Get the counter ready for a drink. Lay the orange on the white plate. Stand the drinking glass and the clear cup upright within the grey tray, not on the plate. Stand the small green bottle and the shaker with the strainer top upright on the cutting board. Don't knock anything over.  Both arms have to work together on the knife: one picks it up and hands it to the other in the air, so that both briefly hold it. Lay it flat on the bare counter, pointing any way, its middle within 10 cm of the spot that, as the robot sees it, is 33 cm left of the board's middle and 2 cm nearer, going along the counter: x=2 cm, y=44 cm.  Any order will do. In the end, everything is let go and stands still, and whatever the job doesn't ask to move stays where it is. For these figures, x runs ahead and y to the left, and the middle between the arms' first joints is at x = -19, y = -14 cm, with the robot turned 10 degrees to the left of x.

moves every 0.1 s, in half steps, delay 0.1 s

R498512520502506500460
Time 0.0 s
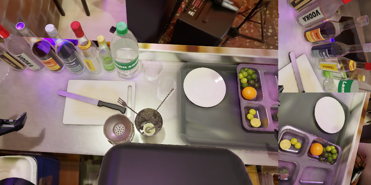C573 R622659273480581555595502532107e600647182 L409657288532557576590506457107e436647180

R497526540502514500460
R488548575504522502460
R486562601508528501474
R479568614510530503487
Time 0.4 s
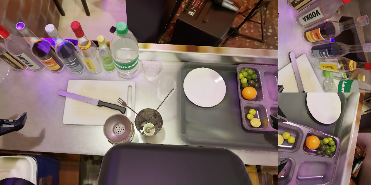C573 R623666283490580559598499519063e597650189 L409657288532557576590506457107e436647180

R479566614510532503494
R478560604508522505500
R480556594506514505500
R489542567502508504500e474506550
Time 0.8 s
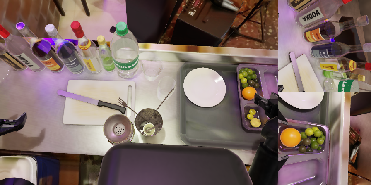C573 R622681305503577564600498498054e584657207 L409657288532557576590506457107e436647180

R490530545e498500528
R502512520
R501504508
hold
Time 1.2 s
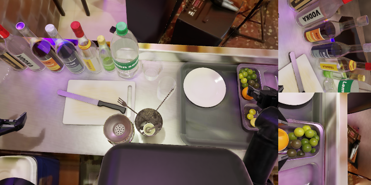C573 R621685311502577564600500497054e581658212 L409657288532557576590506457107e436647180

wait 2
R498508502
R498518504
R498528504500502500500
R500534502
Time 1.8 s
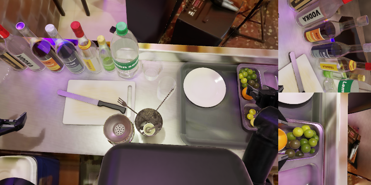C573 R621687312502576564600499498054e581658212 L409657288532557576590506457107e436647180

R498532500e505500486
R498530496e516498481
R503522492
R500518494
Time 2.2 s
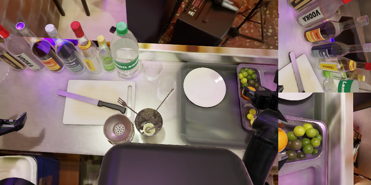C573 R620692312503576565600500496054e581658210 L409657288532557576590506457107e436647180

R500510498
R500506498e510498495
Re510498495
R502500496
